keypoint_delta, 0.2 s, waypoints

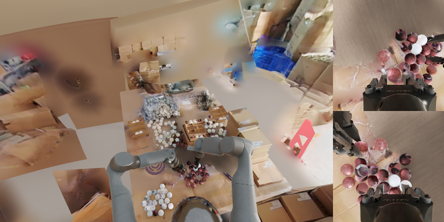R 207 1227 588, -1 100 -1, 31 1 95, 42. L 96 1231 540, 38 92 3, 92 -37 -14, 36. Camera 1310, -2 71 71, 100 2 0

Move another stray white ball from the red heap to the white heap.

R502510502502500504498500496 L504510502490504501510496499
